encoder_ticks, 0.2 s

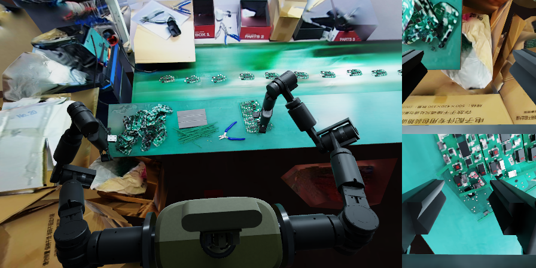R joints -26 76 46 -67 42 113 -43, 508 -295 52, 4 -11 -99, 96 -26 7, 46. L joints -135 -67 121 -111 -57 133 33, 397 419 121, -6 -1 -100, -100 -6 6, 78. Camera -8 44 1184, 40 -3 -92, -6 -100 0
1756,2909,2575,1288,2523,3331,1555,46,511,1289,3422,788,1394,3564,2424,78

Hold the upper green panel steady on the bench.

1753,2909,2571,1288,2519,3327,1555,52,511,1289,3422,788,1394,3564,2424,78
